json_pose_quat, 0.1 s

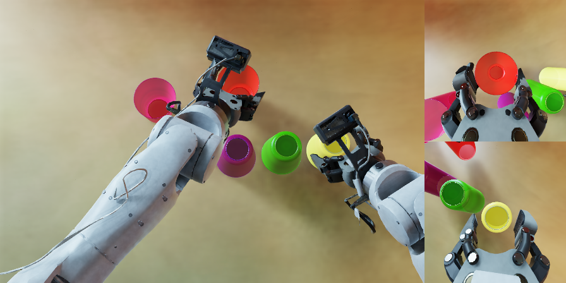R 442 -237 67, 57 34 -75, 51 -86 0, 84. L 557 -69 84, 60 -38 -70, -47 -88 8, 81. Camera 226 -5 1174, 21 -1 -98, -5 -100 0
{"right": {"position": [0.442, -0.237, 0.067], "rotation": [0.093, -0.902, -0.247, -0.341], "gripper": 0.084}, "left": {"position": [0.557, -0.069, 0.084], "rotation": [0.128, 0.898, -0.211, 0.365], "gripper": 0.081}}

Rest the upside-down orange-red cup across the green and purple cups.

{"right": {"position": [0.438, -0.241, 0.097], "rotation": [0.135, -0.906, -0.212, -0.339]}, "left": {"position": [0.554, -0.067, 0.136], "rotation": [0.218, 0.897, -0.135, 0.360], "gripper": 0.041}}
